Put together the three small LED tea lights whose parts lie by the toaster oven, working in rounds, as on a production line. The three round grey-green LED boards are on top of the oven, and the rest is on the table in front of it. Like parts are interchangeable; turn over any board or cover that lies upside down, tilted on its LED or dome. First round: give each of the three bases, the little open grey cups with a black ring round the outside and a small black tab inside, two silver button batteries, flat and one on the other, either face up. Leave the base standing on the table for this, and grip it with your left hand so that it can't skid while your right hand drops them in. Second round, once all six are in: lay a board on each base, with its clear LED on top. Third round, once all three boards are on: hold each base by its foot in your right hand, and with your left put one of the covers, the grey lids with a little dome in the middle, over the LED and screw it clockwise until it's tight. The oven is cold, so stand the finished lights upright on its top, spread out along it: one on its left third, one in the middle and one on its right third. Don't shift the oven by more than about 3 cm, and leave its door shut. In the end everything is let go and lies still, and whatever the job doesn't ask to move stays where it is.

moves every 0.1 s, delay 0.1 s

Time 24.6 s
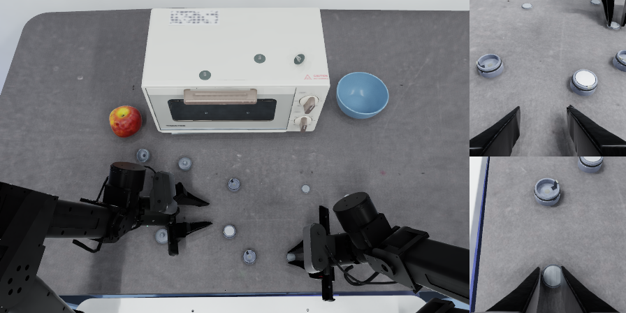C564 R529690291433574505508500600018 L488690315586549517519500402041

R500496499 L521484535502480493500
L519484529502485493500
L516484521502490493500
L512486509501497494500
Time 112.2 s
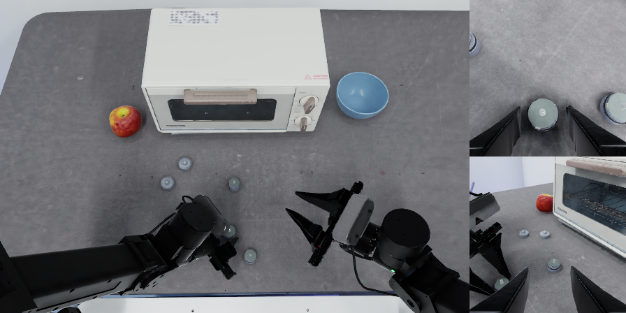C564 R527660309420521556557501582036 L498691305553575541560502420040

L500500500499500500479
L500500500499500500489
L499501499500500500494
L500501499500500500494
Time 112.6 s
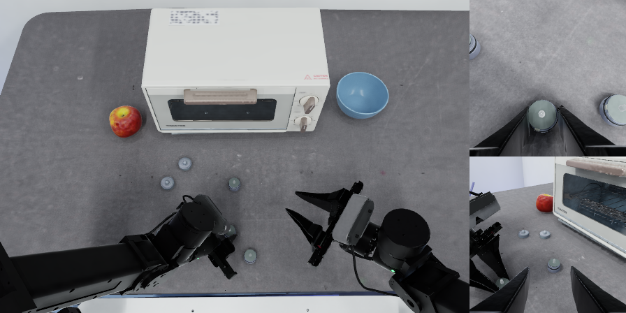C564 R527660309420521556557501582036 L498691305553575541560502420026

L500500500500500500494
L500500500500500500504
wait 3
R492500499501499501500 L498490501
R483499499 L497481501
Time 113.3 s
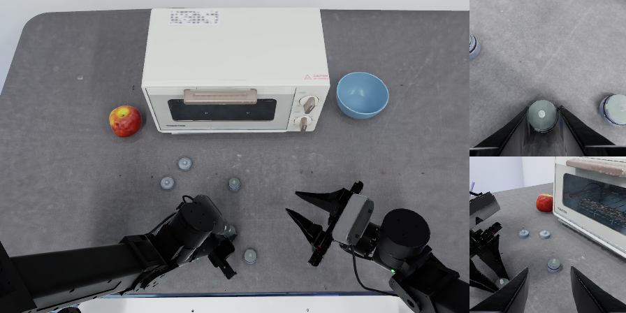C564 R526660309419521555556501583036 L498690305553575541560502420026

R469496500503499504500 L489469504500497500500
R459493501505499507500 L480464505499493501500
R447490501506499510500 L471457508498491502500
R439488501507499511500 L465454510498490502500
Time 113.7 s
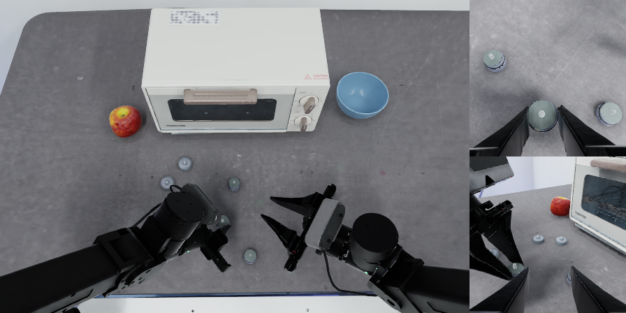C564 R513662307416518551552500585036 L494676307552573545564502423026

R441488500507499511500 L464456509498490502500
R445490499506499510500 L467460506498490502500
R461493500504500508500 L477472503498493502500
R474496500502500505500 L484481502498495501500
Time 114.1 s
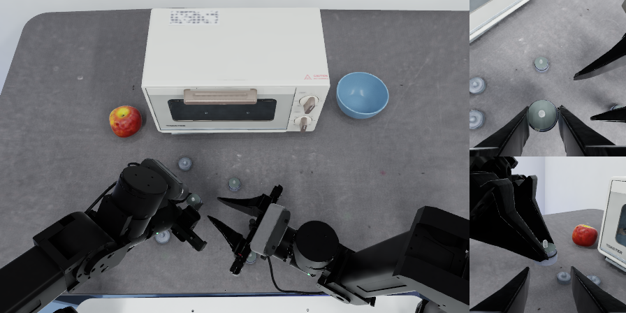C564 R488659306413503548548499587036 L481657311544574551575502434026

R489498501501501503500 L491493500
R497501500 L497497500
R501502500
L500498500
